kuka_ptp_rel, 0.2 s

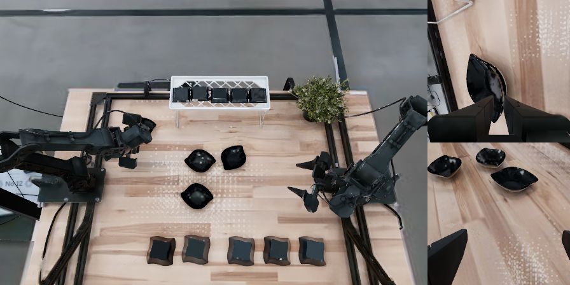R joints 47 34 15 -37 56 53, -2 -251 115, 35 79 -51, 91 -41 0, 79. L joints 24 67 25 -24 -31 -139, 166 283 56, 59 -10 -80, -78 15 -60, 12. Camera -303 10 1049, 41 0 -91, 0 -100 0

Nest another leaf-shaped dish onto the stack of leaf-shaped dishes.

R: GRIP(79.8)
L: PTP_REL {A1 -6.54, A2 0.62, A3 4.97, A4 -7.64, A5 -2.10, A6 -4.83}
L: GRIP(19.0)
